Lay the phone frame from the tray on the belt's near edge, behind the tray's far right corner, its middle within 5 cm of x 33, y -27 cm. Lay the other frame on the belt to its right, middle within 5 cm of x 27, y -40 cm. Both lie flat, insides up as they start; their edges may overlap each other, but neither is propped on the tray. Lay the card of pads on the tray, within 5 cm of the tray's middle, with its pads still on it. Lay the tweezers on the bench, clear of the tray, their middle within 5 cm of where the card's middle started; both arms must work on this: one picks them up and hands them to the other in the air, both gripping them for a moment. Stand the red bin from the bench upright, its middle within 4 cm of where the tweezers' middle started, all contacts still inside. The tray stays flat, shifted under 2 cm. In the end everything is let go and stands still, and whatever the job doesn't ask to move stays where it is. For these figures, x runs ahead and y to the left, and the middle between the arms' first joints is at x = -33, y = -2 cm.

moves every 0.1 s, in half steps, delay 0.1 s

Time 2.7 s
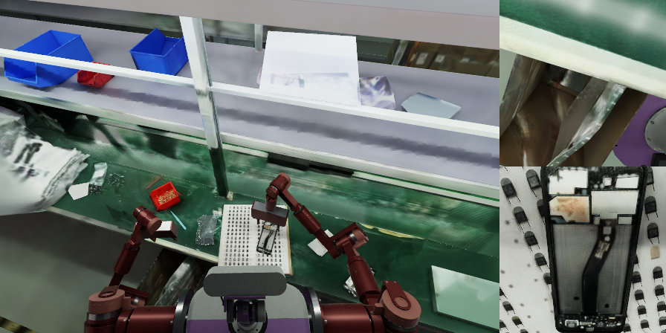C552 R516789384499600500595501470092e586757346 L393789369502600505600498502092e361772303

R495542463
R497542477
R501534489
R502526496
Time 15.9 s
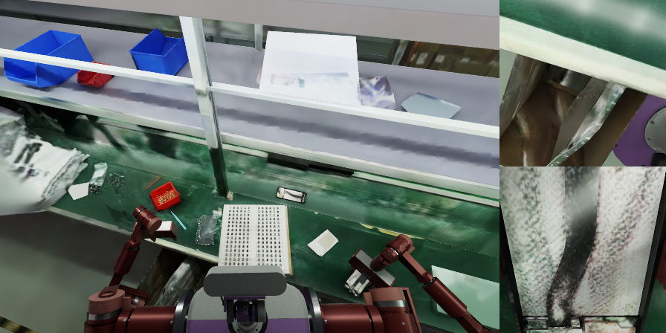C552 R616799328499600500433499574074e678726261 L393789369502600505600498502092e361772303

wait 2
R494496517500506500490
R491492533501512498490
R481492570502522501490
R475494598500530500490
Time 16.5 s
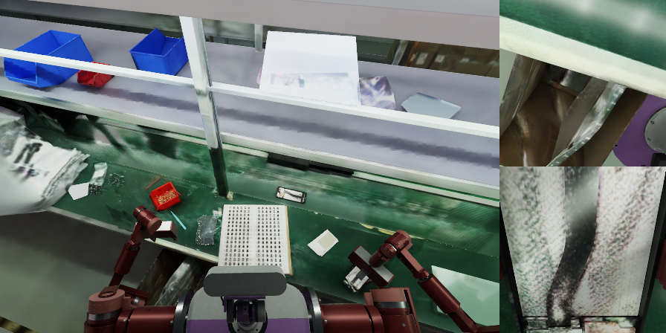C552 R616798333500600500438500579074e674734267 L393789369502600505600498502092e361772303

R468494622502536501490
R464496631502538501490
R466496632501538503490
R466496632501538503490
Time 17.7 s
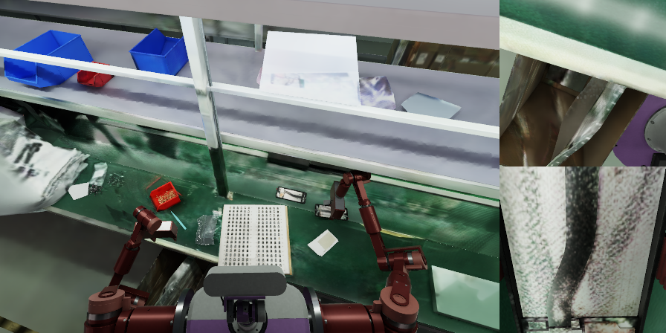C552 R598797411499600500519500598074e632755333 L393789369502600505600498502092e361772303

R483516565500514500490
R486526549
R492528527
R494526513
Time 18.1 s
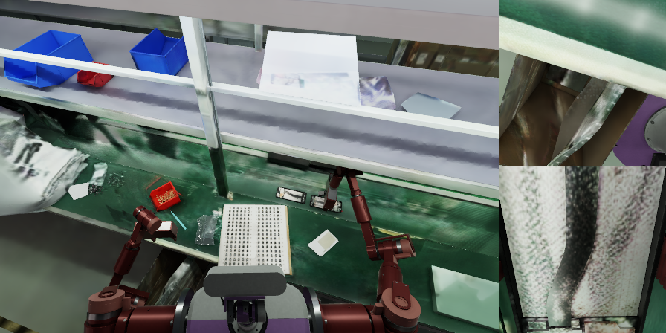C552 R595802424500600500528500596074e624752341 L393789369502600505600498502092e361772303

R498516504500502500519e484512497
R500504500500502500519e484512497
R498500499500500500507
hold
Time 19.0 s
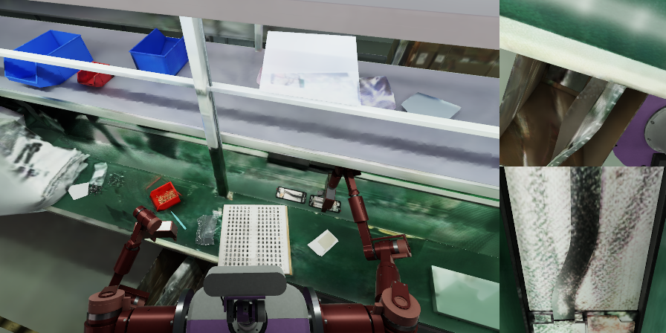C552 R594802424500600500528500596092e622754341 L393789369502600505600498502092e361772303

R483452441500482500500
R477466412500466500500
R470482394500452500500
R469496386500448500500
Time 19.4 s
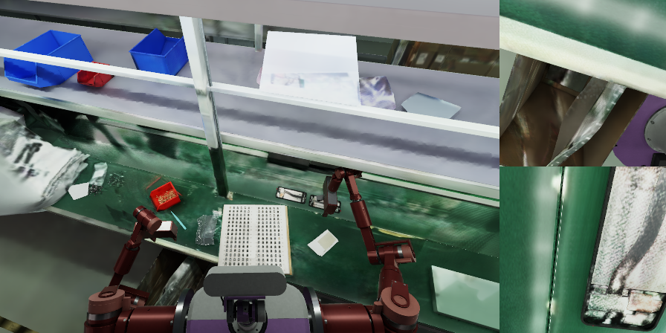C552 R589793411500600501508499600092e626756337 L393789369502600505600498502092e361772303

R469502385500448500500
R469488385498448499500
R468472388498450499500
R471476401500456500500e539492478
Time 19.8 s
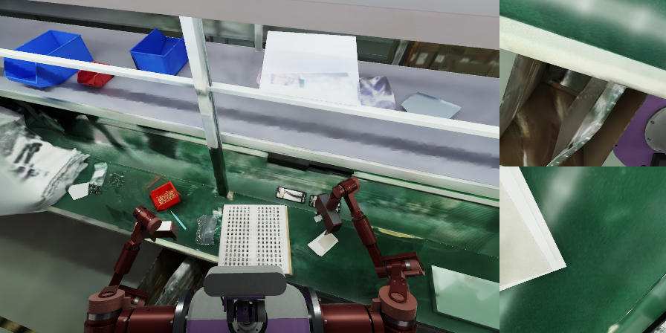C552 R582791386500600500469500595092e633761326 L393789369502600505600498502092e361772303

R475486411500460500500e541486482
R483490431501466498500
R484492444500474500500
R490494460500482500500
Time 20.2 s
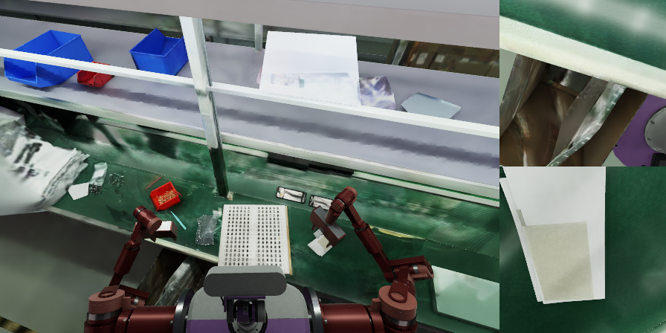C552 R577787369499600501444499583092e639759323 L393789369502600505600498502092e361772303

R493496472500488500500e527478504
R497498488e525478507
hold
hold
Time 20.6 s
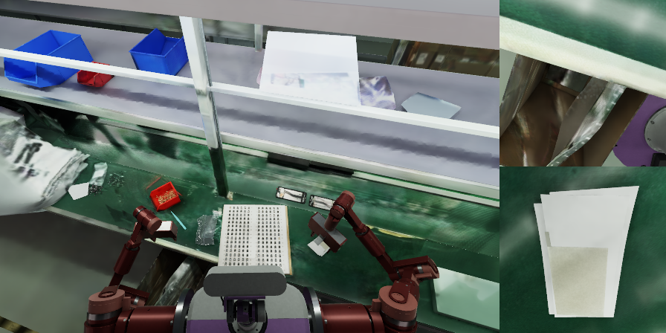C552 R575788363500600499438500579092e642757322 L393789369502600505600498502092e361772303

hold
R509510509
R519522515
R531536523
R537544530500504500500e536484479
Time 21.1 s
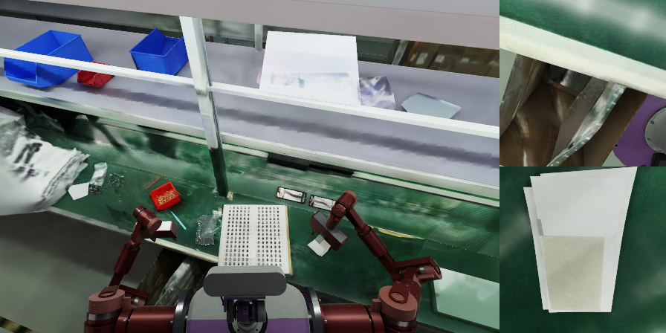C552 R578790367499600500438499578092e644757321 L393789369502600505600498502092e361772303

R529546522e533484482
R520542514
R510534507
R504528502
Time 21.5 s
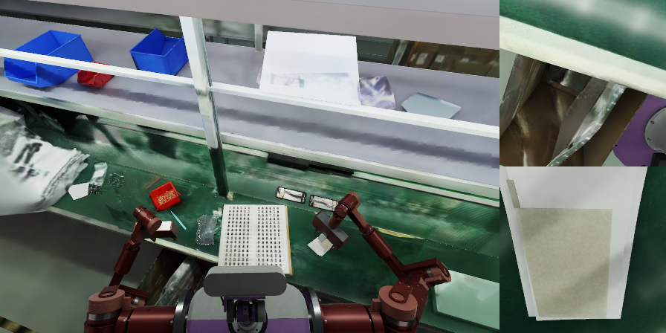C552 R583799371499600500439499580092e649755317 L393789369502600505600498502092e361772303

R501516498
R501504498
hold
hold
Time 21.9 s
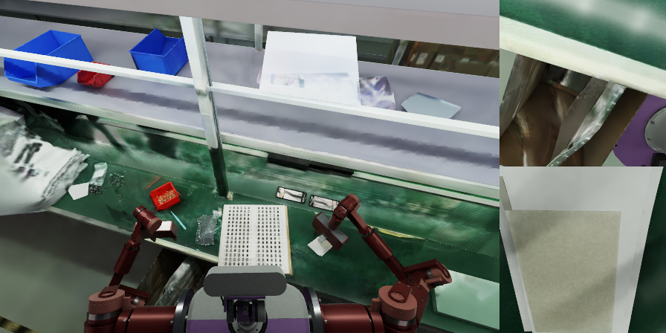C552 R583802371499600500439499580092e649756316 L393789369502600505600498502092e361772303

R500502500
R500504500
R502504501
R500506500
R500506500
R500506500
R500504500
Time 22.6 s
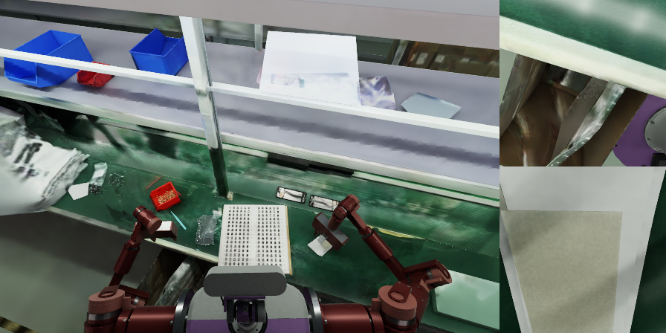C552 R583803371499600500440499580092e649756315 L393789369502600505600498502092e361772303

R500504500
R500506500
R500506500
R500506500
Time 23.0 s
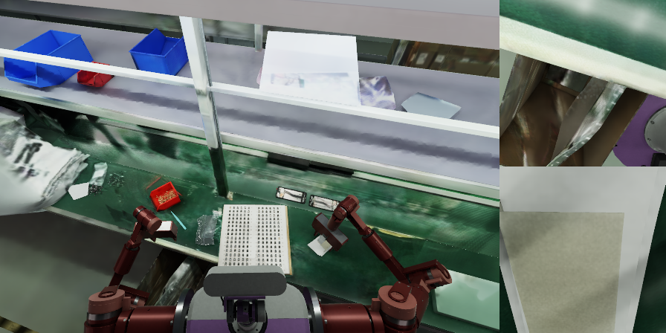C552 R583804371499600500440499580092e650756315 L393789369502600505600498502092e361772303

R500504500
R500504500
R500506500
R500500500
R500500500
R500500500
R500498500
R500496500
hold
R500498500
R500496500
R500498500500500500474
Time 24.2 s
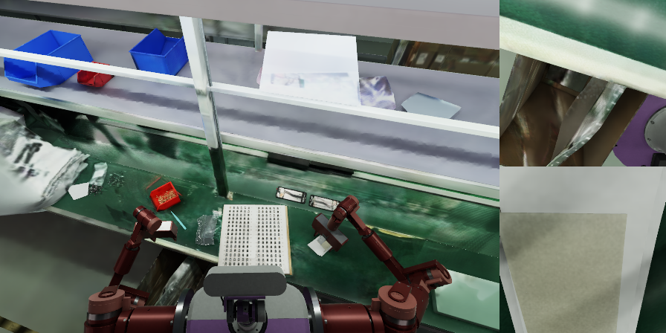C552 R583804371499600500440499580092e650756315 L393789369502600505600498502092e361772303

R500500500500500500474
R500500500500500500490
R500500500500500500492
R500500500500500500492
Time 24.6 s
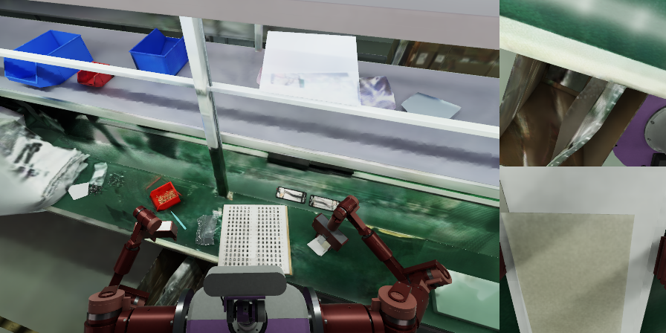C552 R583804371499600500439500580075e650756315 L393789369502600505600498502092e361772303

R500500500500500500492
R500494500
R500488500
R500478500
R500470500
R500480500
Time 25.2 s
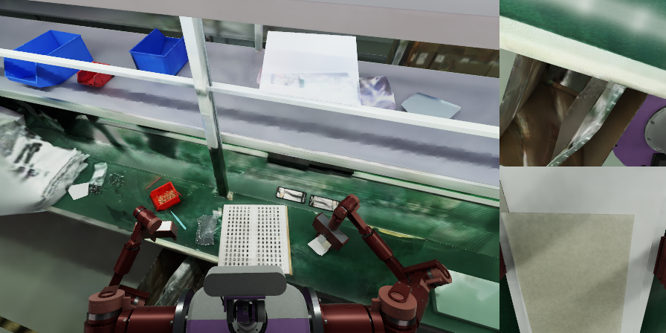C552 R584801370499600500439500580075e649756315 L393789369502600505600498502092e361772303

R500494500
hold
hold
R486496502500510500490
R475492502500520500490
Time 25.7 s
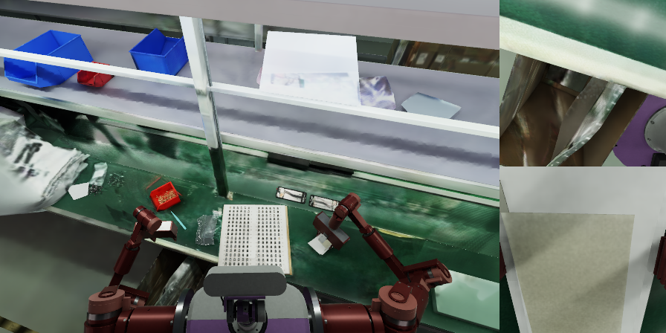C552 R583799370500600499441500581075e648756317 L393789369502600505600498502092e361772303

R449488505500538500490
R429488507500554500490
R411490507500562500490
R404494507500568500490e421518547
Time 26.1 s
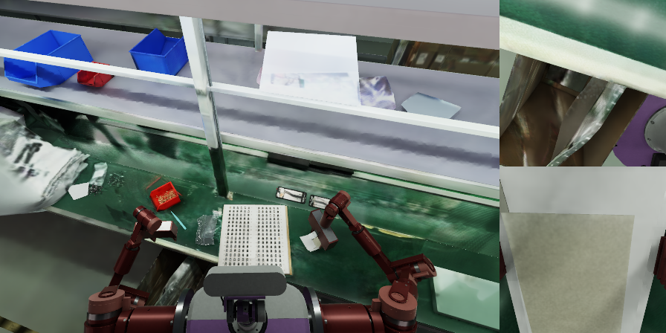C552 R572797371500600500471500596075e638760323 L393789369502600505600498502092e361772303

R402498508500570500490e420514545
R403500510500568500490
R402500508502568501490
R401500505501570503490
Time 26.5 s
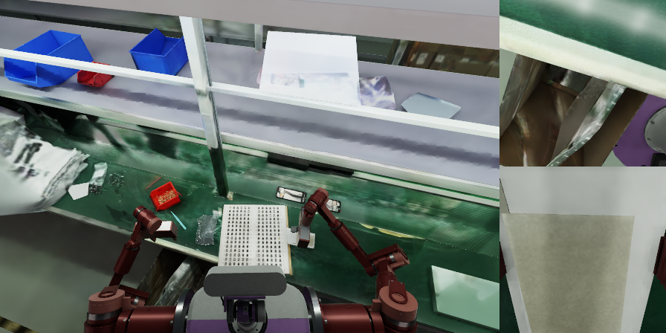C552 R552796374500600500525500597075e620764332 L393789369502600505600498502092e361772303

R400500507499570502490e410508524
R400498507500570500490e411500525
R402496508500570500490
R402498508500570500490
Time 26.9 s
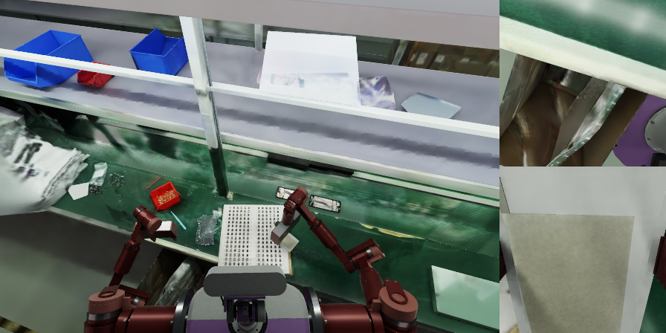C552 R532797375500600500573500569075e599766336 L393789369502600505600498502092e361772303

R404500507500568500490
R404500507499566502490
R416500505499558502490e426490503
R428502504500550500490e439488503
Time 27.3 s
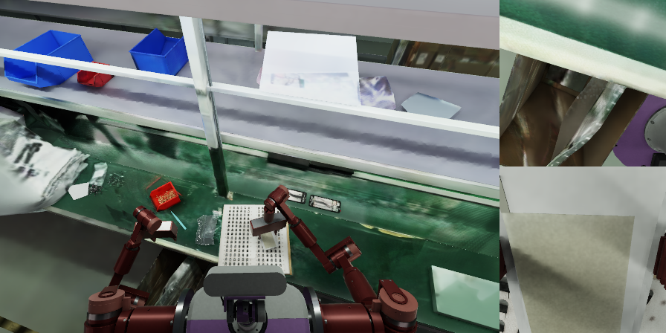C552 R513796377500600500597500523075e579766336 L393789369502600505600498502092e361772303

R441510504500532500490
R448516503500514500490
R469520501
R483522499
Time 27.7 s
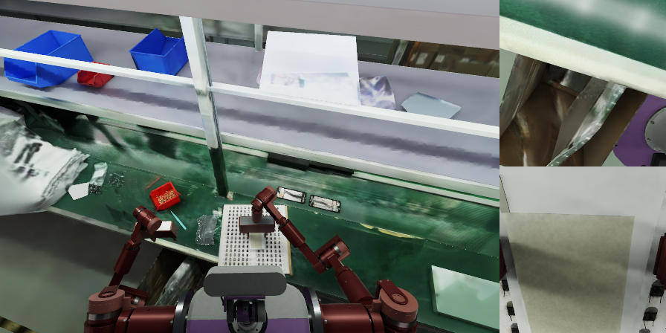C552 R501799377500600500600500503075e569765335 L393789369502600505600498502092e361772303

R494514499500500500518
R499504502500502500518e509496509
R500500500500500500507e509496509
hold
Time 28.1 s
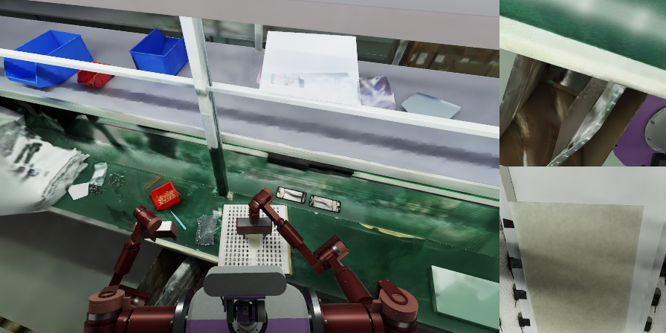C552 R499801377500600500600500502092e569765335 L393789369502600505600498502092e361772303

hold
hold
hold
hold
R499482502500500500492 L498488508493500501500
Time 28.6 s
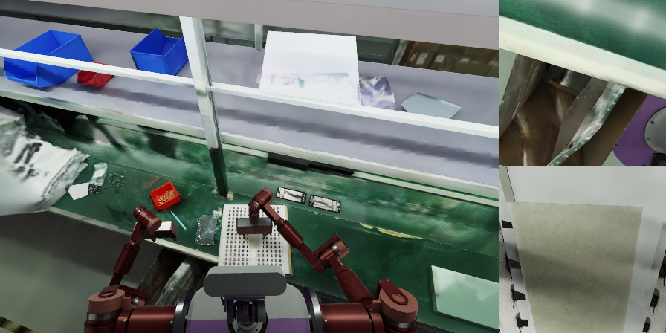C552 R499801377500600500600500503092e569764336 L393789369502600505600498502092e362772305

R497464501500502500492 L499474517488500503500
R488452501499516502485 L497476560492480503493e492458571
R482446501497528501487 L493486596497460501493e489452572
R482456501493550501489 L486488617500450500490
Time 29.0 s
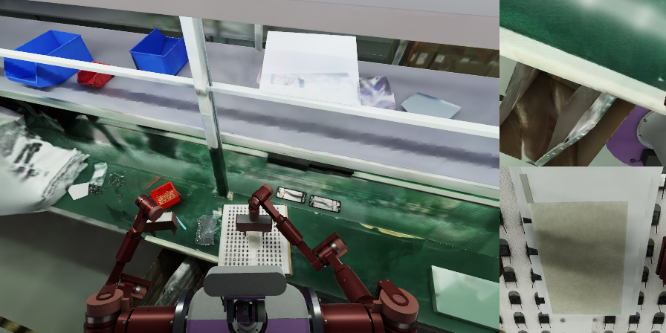C552 R498794378500600499600500494076e566762337 L392785377500600499599500513088e362767315

R484470501490568502492 L490492627503446499492
R483476499489570504491e477492498 L493492620502450501491
R483476499491570505493e485494500 L493492607500454500493e517448567
R484476501493570506492 L495494588500462500493e508452554
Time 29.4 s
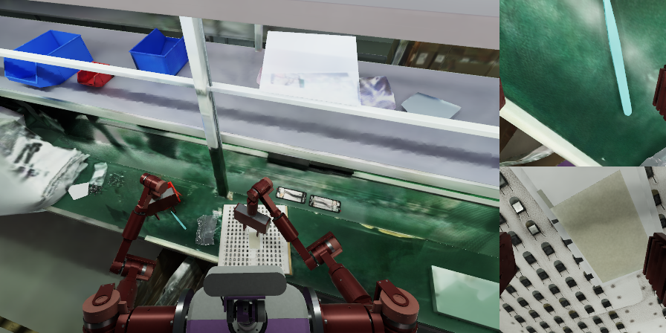C552 R495787378496600494585500447063e559760337 L389784402500600499587500550076e367758330

R483478499494572508493 L493494572500468500495
R481478498493572510491 L497496549500478500500
R483478499493570510493e492506488 L498496534502488501500
R485480500496564509493e502506492 L499498517500494500500
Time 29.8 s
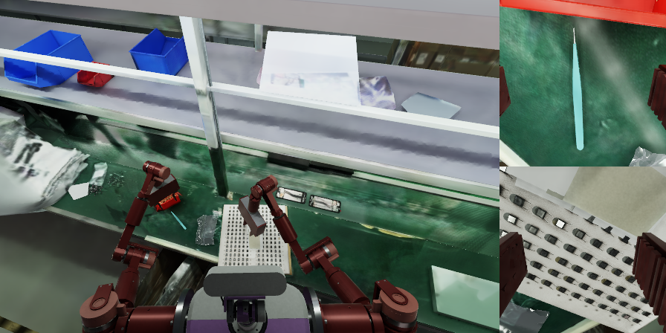C552 R491782378486599493544500410052e555760333 L388783415500600499575501566071e369751338

R486482502498558508494 L500500504
R488486501499548506495
R489488499500538504500e504506495
R494492499500526504500e516502508 Le487494499
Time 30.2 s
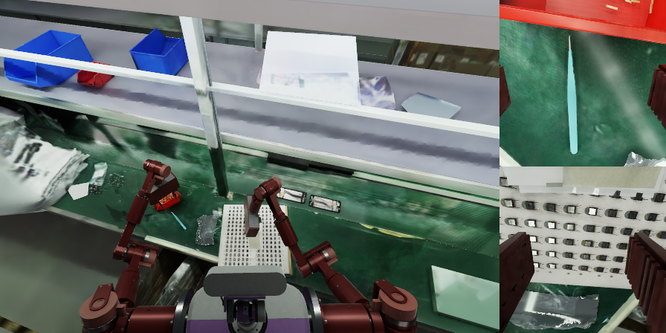C552 R488778377479598499500499400045e554762330 L388783417500600499574501568071e370750339

R497494501501516503500 Le486494498
R499498502502508501500
hold
hold
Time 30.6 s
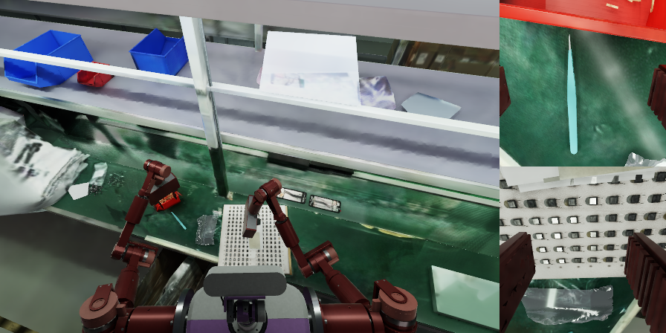C552 R488777378478597502493500400045e555763330 L388784416500600499574501568071e369749339

hold
hold
hold
hold
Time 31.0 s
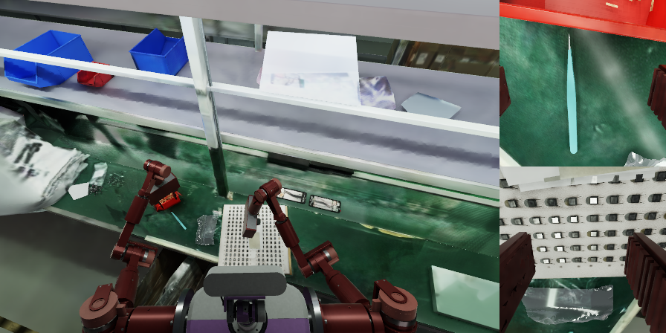C552 R488777378478597502493500400045e555763330 L388784416500600499574501568071e369749339

hold
L506510492500500500491
L510522483500500500491
L518542466500498500482
L526554457500498500484
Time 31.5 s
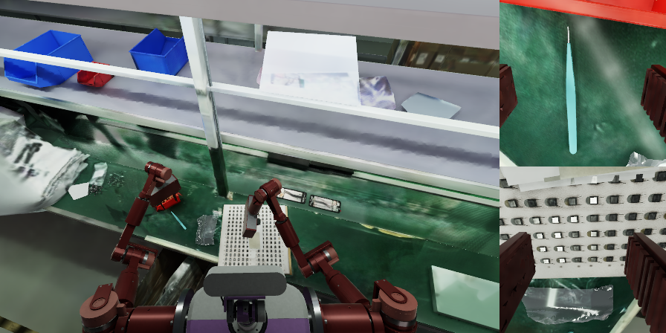C552 R488777378478597502493500400045e555763330 L391788413500600499573500568054e369753336

L525556461500500500484
L517552468500500500488
L510548478500500500495
L508544488
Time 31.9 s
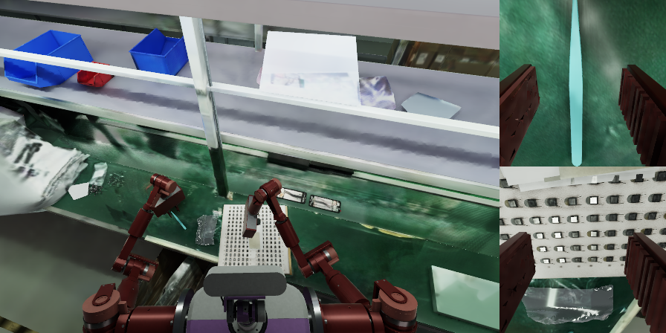C552 R488777378478597502493500400045e555763330 L394797407500600500573500569040e369759329

L504534495
L501526498
L500514500
L501504498
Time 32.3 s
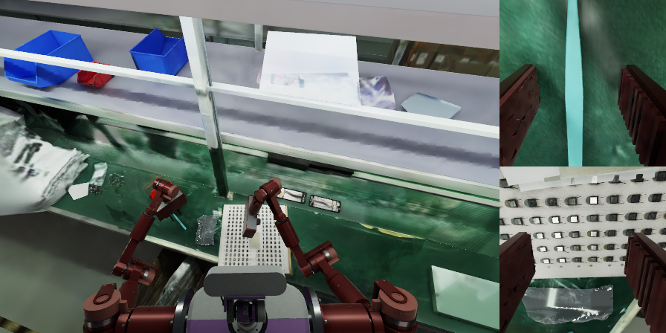C552 R488777378478597502493500400045e555763330 L395803406500600500573500569040e369762327

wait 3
L498502499
L498504499
L500506500
L502506501
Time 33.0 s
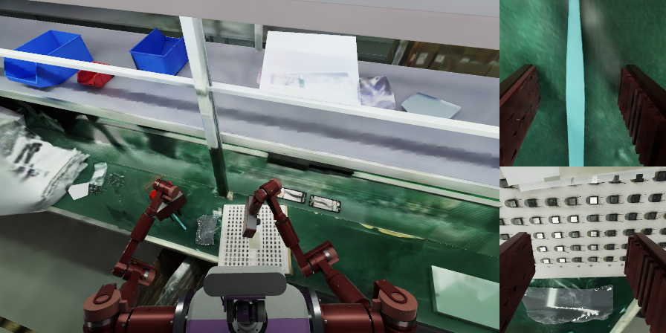C552 R488777378478597502493500400045e555763330 L395804406500600500573500569040e369762326

L500504500
L500504500
L500506500
L500506500
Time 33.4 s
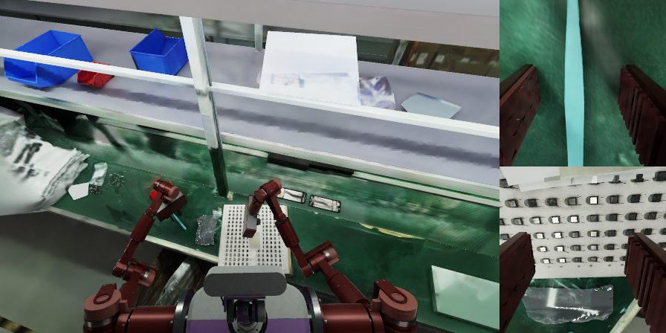C552 R488777378478597502493500400045e555763330 L395805406500600500573500569040e369762326

L500506500
L500500500
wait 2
L501498498
L501496498
hold
L500498500
L500496500
L500496500500500500461
L500500500500500500461
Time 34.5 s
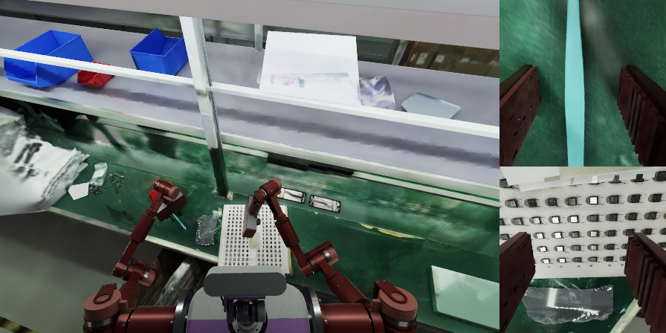C552 R488777378478597502493500400045e555763330 L395805406500600500573500569028e369762326

L500500500500500500484
L500500500500500500494
L500500500500500500494
L500500500500500500494
L500492500
L500484500
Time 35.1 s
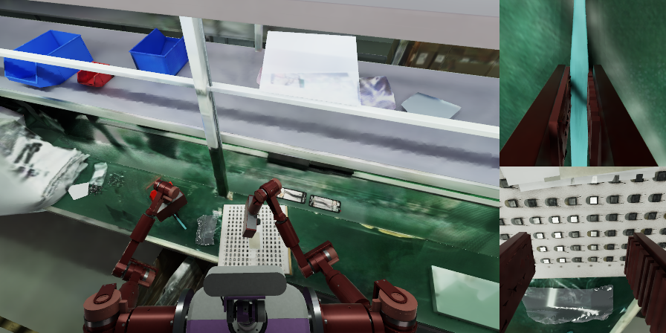C552 R488777378478597502493500400045e555763330 L395805406500600500573500569007e369762326

L499472502
L500462500
L500476500
L499494502
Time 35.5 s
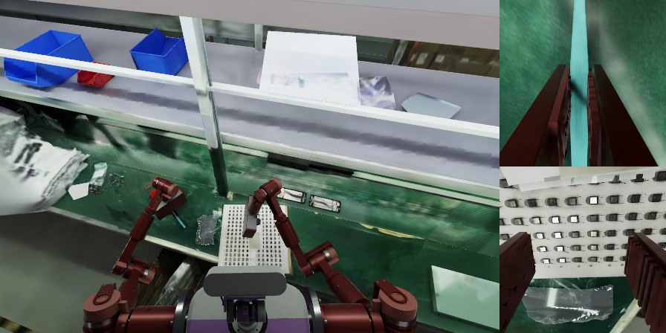C552 R488777378478597502493500400045e555763330 L395799406499600500573501568007e369761328

hold
hold
L514486493500494500494
L529474489498490499494
L562464480497482497494
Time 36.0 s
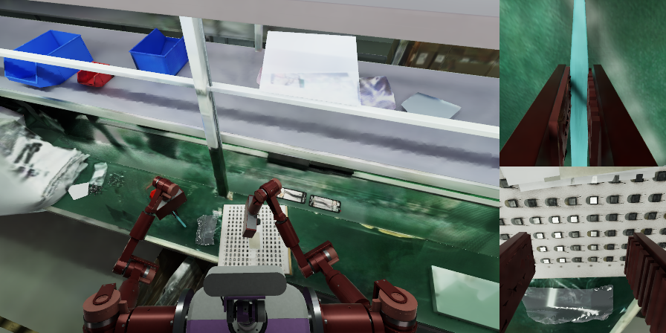C552 R488777378478597502493500400045e555763330 L397797405499600499571501571007e371761329

L588456472497474497494
L612468463497472497494
L626482456498470495494
L629490454498470495494e569518499
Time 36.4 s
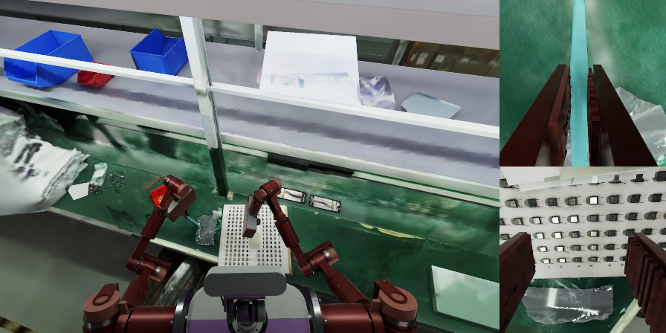C552 R488777378478597502493500400045e555763330 L416790398502600498554501584007e383763331

L629494454498468495494e568514496
L629496454498468495494
L632496453498470495494
L621496457499472497494
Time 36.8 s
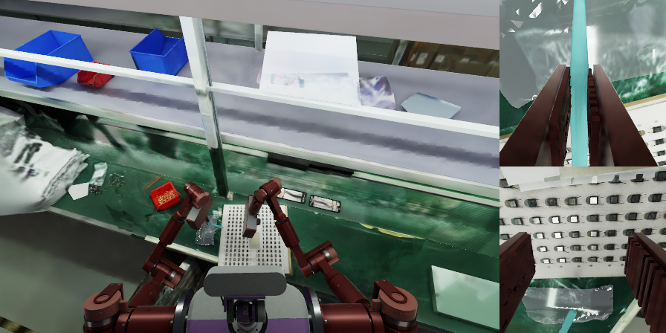C552 R488777378478597502493500400045e555763330 L443788389507600498531500595007e398766330

L612496461499474497494e553500496
L592496467500478496494e528494502
L572498473500484496494
L550498483499488497494
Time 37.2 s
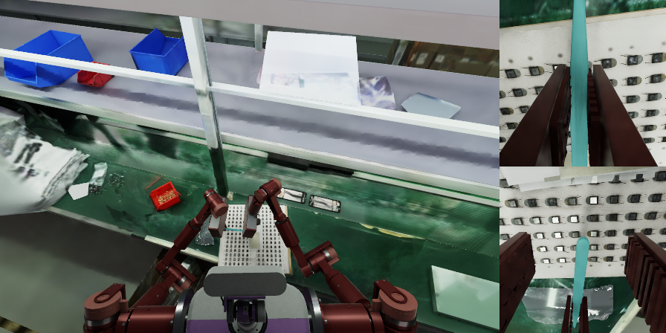C552 R488777378478597502493500400045e555763330 L464787381509600498512501599007e410767328

L534500487500492500494e497492512
L516500494e483490514
hold
hold
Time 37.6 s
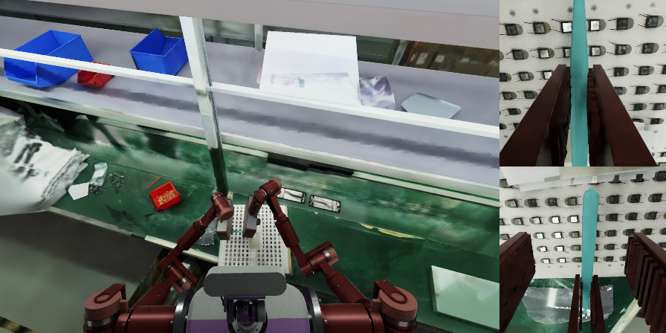C552 R488777378478597502493500400045e555763330 L471788378510600499508501600007e411766329

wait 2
R493508497
R487518494498502499500
R486528496
R486534498e523508506
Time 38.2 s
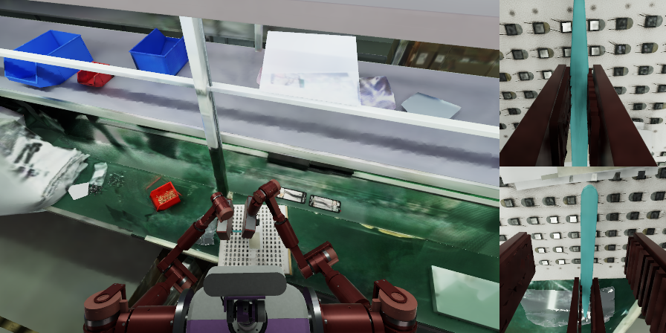C552 R486780378478597502492500400045e555763330 L471788378510600499508501600007e411766329

R490528498e531504514
R497520501
R500510500500500500460
R500504500500500500460
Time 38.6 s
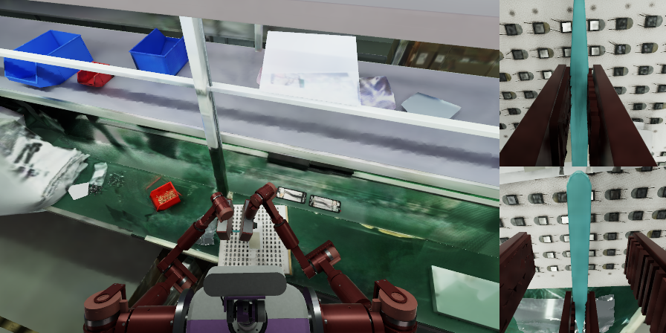C552 R484785377478598501492500400034e558764330 L471788378510600499508501600007e411766329

R500500500500500500478
R500500500500500500494
R500500500500500500495
R500500500500500500495
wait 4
L500500500500500500532
L500500500500500500532
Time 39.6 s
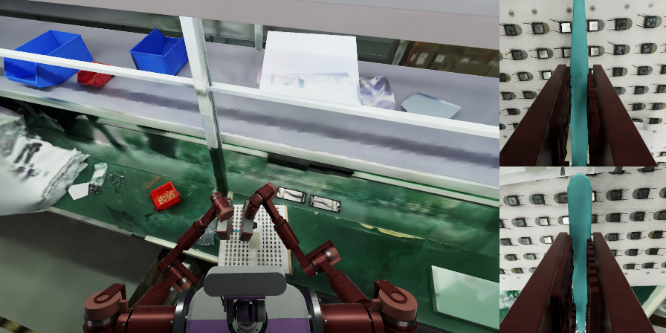C552 R484785377478598502492500400006e558764331 L471788378509600499508501600014e411766329

L500498500500500500516e479492512
Re519496515 Le473488516
R519500498e536502517 L492482503
R539498500501500503495 L487468500
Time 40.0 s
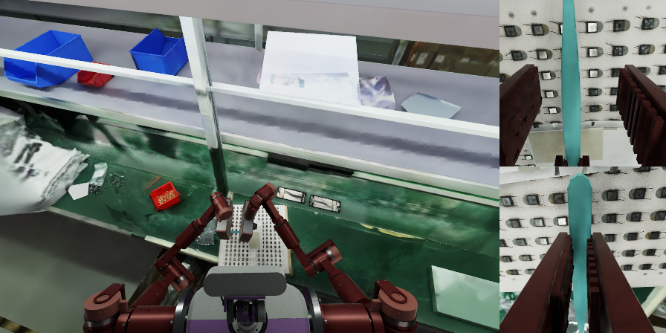C552 R485785377478598501492500400006e561765331 L470787379510600499508501600038e408765332

R573504494 L466456513500514500500
R601508491 L446450521500528500500e438456549
R621510490498500504495 L428470537501548503500e410448551
R632512490e617530479 L417490546501566503500
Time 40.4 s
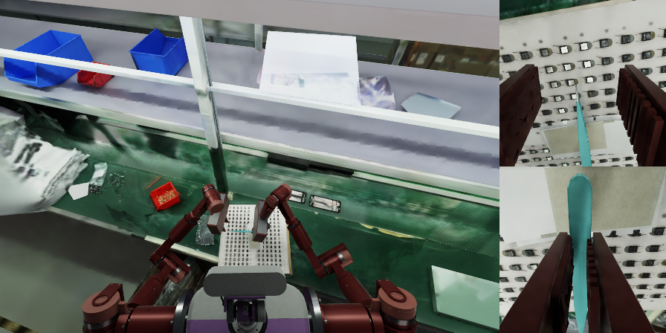C552 R501785376476597502493500400006e574769330 L462778382510599497525500597038e402759337

R637514490500502504495e624524475 L415498547501568503500
R635512489 L417498547501568503500
R636512487499500502495 L417498547503568503500e416444525
R636512487498500504495 L416498549503568503500e420442521
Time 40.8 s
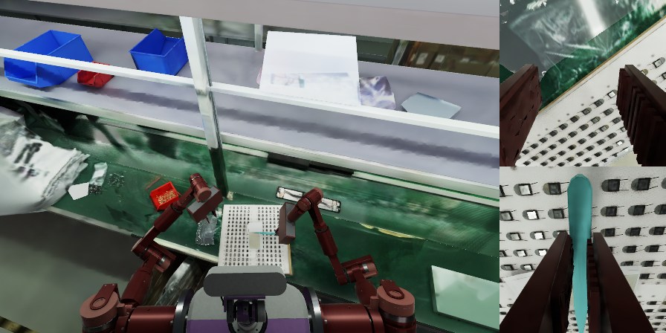C552 R530787375473596503493501400006e597774324 L445778392506600494572500570038e386751343

R636512487500500504495 L417498552501568503500
R634512487e625490448 L419498551502568501500
R633512488498500504495e626480446 L420498554504568502500
R635512489 L422498554504568502500
